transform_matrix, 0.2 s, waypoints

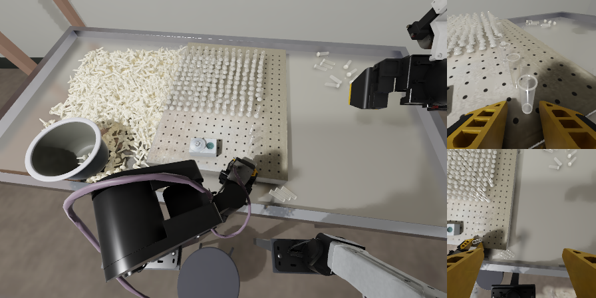R 275 -279 367, 50 -1 -86, -1 -100 0, 94. L 249 -58 72, 83 -46 -32, -49 -87 -2, 36. Camera 54 2 608, 43 2 -90, 2 -100 -1
right matrix: 0.864 -0.014 0.504 0.275 -0.013 -1.000 -0.006 -0.279 0.504 -0.001 -0.864 0.367; gripper: 0.094
left matrix: 0.266 -0.490 0.831 0.249 -0.176 -0.872 -0.458 -0.058 0.948 -0.024 -0.318 0.072; gripper: 0.036

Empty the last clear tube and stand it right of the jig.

right matrix: 0.863 -0.016 0.505 0.275 -0.015 -1.000 -0.006 -0.279 0.505 -0.003 -0.863 0.367
left matrix: 0.245 -0.492 0.836 0.241 -0.146 -0.871 -0.470 -0.059 0.959 -0.007 -0.285 0.096
